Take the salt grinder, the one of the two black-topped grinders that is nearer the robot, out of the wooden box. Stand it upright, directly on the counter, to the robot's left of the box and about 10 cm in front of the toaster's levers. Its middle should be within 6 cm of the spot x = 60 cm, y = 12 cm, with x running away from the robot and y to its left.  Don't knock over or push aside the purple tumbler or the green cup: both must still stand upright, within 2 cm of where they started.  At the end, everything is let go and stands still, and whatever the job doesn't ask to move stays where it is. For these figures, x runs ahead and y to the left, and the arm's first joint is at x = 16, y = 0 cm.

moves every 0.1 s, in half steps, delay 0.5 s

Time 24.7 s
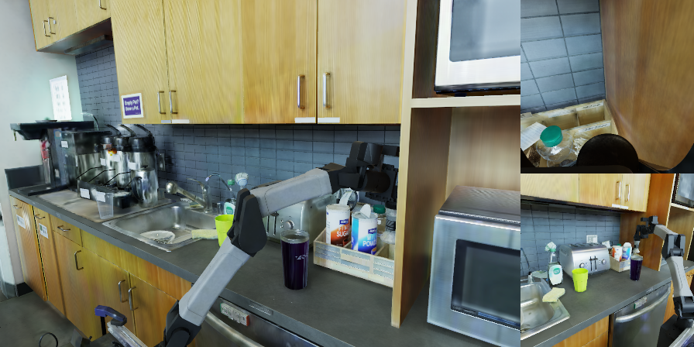C511 R596564472577522560561504421054

R500468500504500489490
R498476500502500492490
R496484499
R494488499
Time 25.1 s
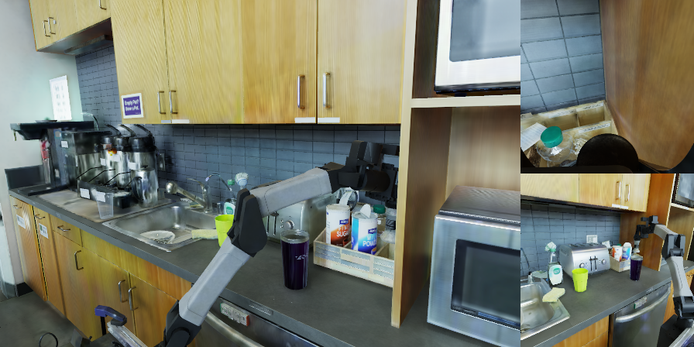C511 R596562472577521560561503421054

R494488499
R494488499
R494488499
R494490499
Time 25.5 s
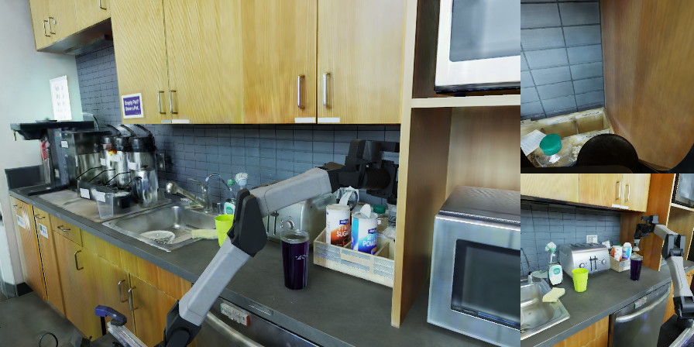C511 R597560472578517560561502421054

R494488499
R494490499
R496492501
R498496500
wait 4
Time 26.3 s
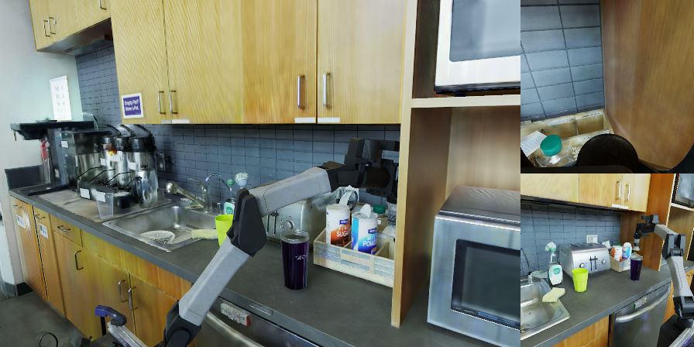C511 R596558472578516560561501421054

hold
R482488490
R464472478
R441462469500498500490
R426456464
R421466469500496502490
R423478478500494502490
R427502487499492506490
R429520495498490508490
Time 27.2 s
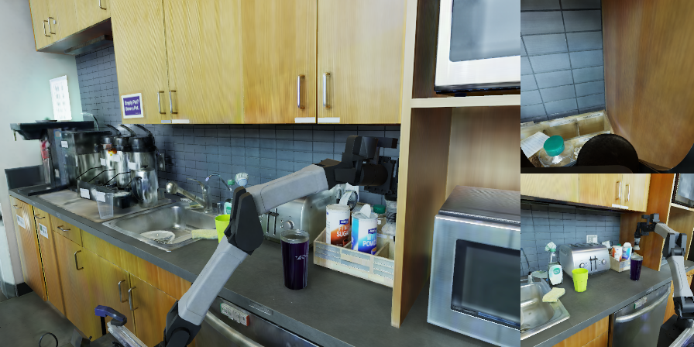C511 R592554471578515560561501421054

R431530508498490508490
R429530518499490506490
R428524532499488504490
R427518544500488502490
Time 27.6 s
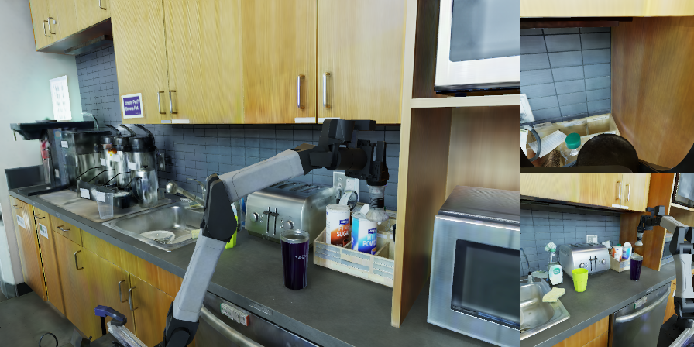C511 R577543467578513561561500421054

R431516547500490502490
R436520544500492502490
R442526543499496504490
R446532544499498506490
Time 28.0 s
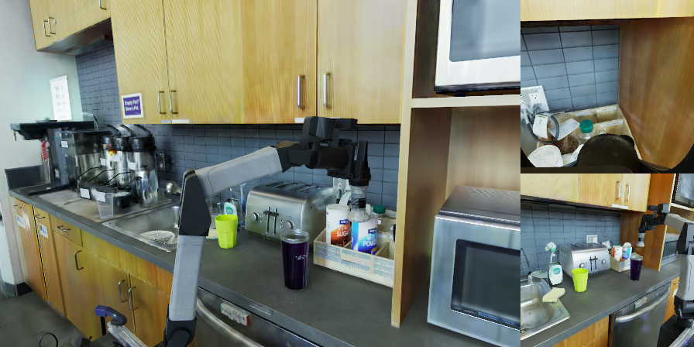C511 R564544467576515563564501423054

R449534549498498508490
R451534551498498508490
R452536551498500508490
R452538551498500510490
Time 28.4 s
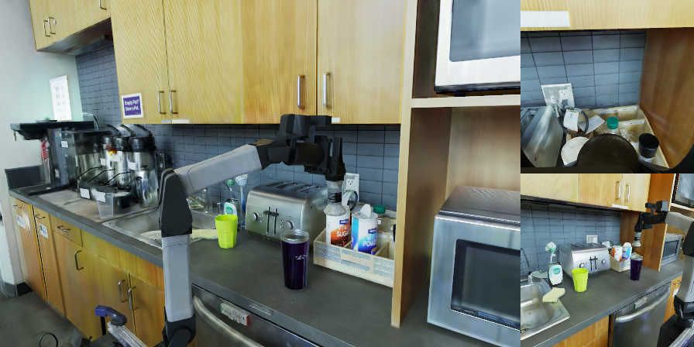C511 R549541475571513569570499428054

R452542551498500510490
R454544552498500510490
R454548552498500510490
R456548554498500510490
